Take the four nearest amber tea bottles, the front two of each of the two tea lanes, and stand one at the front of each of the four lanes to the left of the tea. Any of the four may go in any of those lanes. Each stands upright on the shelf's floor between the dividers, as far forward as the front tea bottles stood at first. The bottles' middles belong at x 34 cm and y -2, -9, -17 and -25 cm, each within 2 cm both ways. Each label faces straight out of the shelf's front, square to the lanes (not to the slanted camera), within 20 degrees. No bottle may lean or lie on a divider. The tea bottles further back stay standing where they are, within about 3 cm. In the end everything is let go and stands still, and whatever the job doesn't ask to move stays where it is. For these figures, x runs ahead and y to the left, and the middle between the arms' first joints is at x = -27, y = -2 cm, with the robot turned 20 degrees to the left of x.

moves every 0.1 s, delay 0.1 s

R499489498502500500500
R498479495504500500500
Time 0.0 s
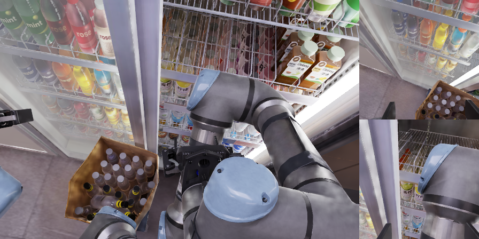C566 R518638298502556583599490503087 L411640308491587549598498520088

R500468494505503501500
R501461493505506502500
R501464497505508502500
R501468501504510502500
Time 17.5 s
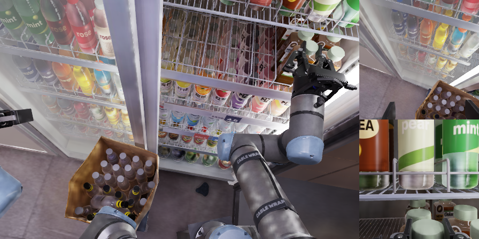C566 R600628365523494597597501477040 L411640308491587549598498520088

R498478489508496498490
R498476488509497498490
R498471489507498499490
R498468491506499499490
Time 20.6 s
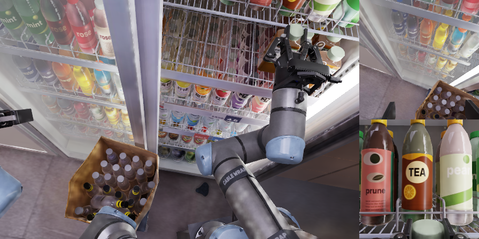C566 R579613363519484597598501481040 L411640308491587549598498520088

R476499502
R476499503
R476499503
R476499503
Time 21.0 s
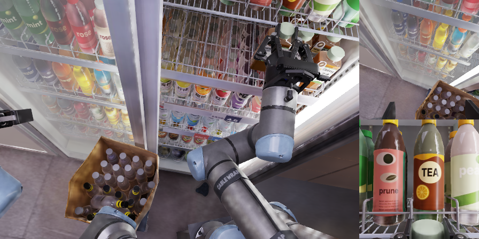C566 R573613364519484597598500481040 L411640308491587549598498520088

R476499503
R475499504
R475499504
R475499504
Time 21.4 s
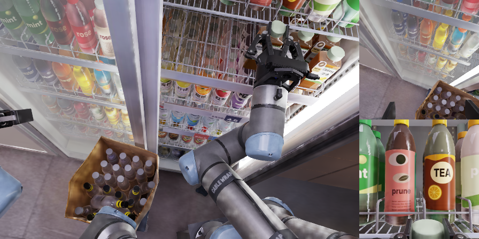C566 R568613365519484597598501481040 L411640308491587549598498520088

R475499504
R475499504
R475499504
R475500504
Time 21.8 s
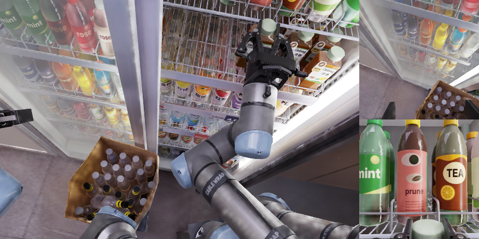C566 R562612365519484597598501481040 L411640308491587549598498520088

R475500504
R475500504
R475500504
R475499504
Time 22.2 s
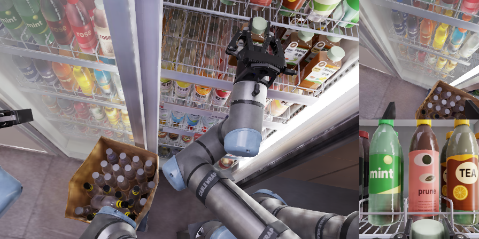C566 R556612366519484597598501481040 L411640308491587549598498520088

R475499504
R475499504
R475500504
R475500504
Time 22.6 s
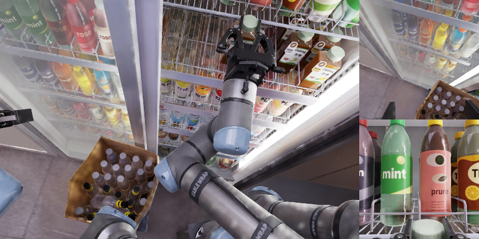C566 R550612367519484597598501481040 L411640308491587549598498520088

R475500504
R475500504
R475500504
R475500504
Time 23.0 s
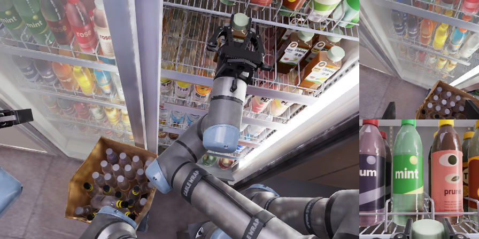C566 R544612368519484597598501481040 L411640308491587549598498520088

R475500504
R475500504
R474499504
R474499504
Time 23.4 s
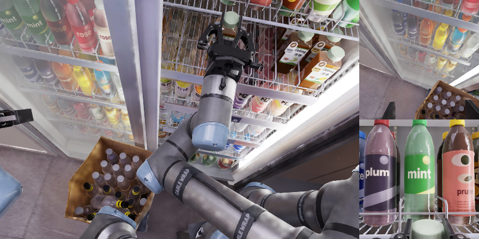C566 R538612369519484597598501481040 L411640308491587549598498520088

R474499504
R474500504
R475500504
R475500504
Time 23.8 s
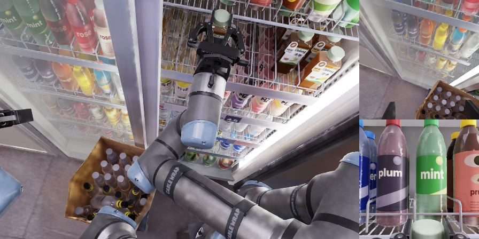C566 R532612370519484597598501481040 L411640308491587549598498520088

R475500504
R475500504
R475500504
R477503506
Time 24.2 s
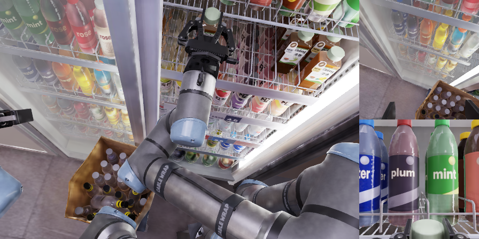C566 R527612371519484597598501481040 L411640308491587549598498520088

R479506508
R485512509
R490516510
R494518511
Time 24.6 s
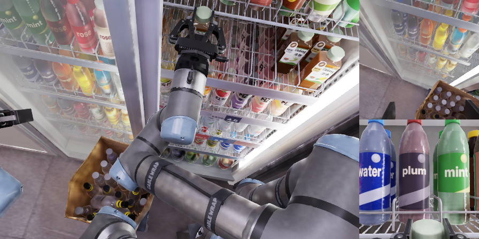C566 R522614373519484597598501481040 L411640308491587549598498520088

R497515509
R499515507
R499515505499500501490
R500516504
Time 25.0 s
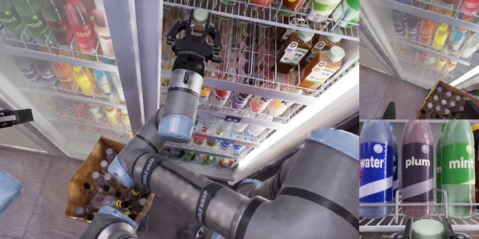C566 R521617375519484597598501481040 L411640308491587549598498520088

R500516503
R500514503
R500513503498500500490
R500512504
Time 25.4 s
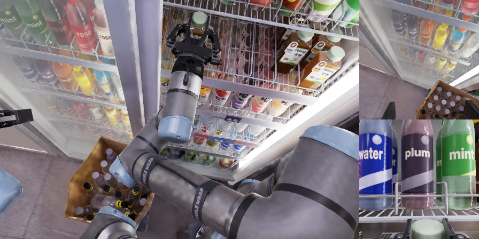C566 R521621376519485597598501481040 L411640308491587549598498520088

R500511505497500500490
R500511505496500500490
R500510505496500500490
R500509505496500500490
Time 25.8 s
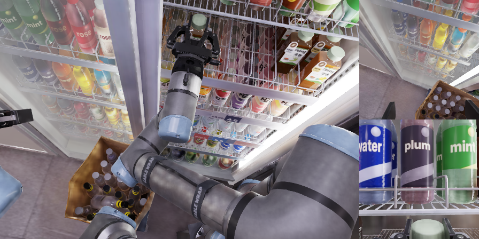C566 R521623377519487597598501481040 L411640308491587549598498520088

R500507504
R501506503
R501504503
R501504502498500501490
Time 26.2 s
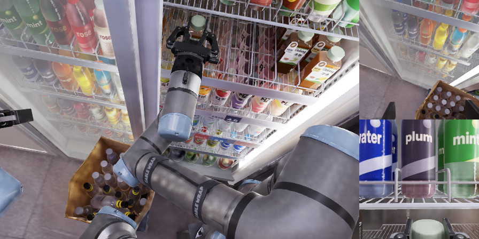C566 R521625378519490598598500481040 L411640308491587549598498520088

R501504502
R500505502
R501504502
R501503502
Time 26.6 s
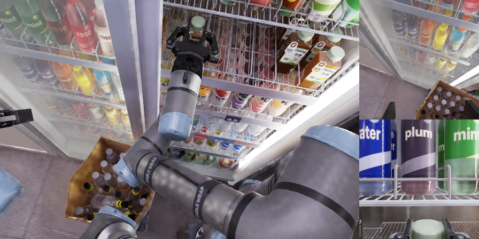C566 R521627378519491598598501481040 L411640308491587549598498520088

R501503502499500500490
R500504502
R500504502498500500490
R500504502
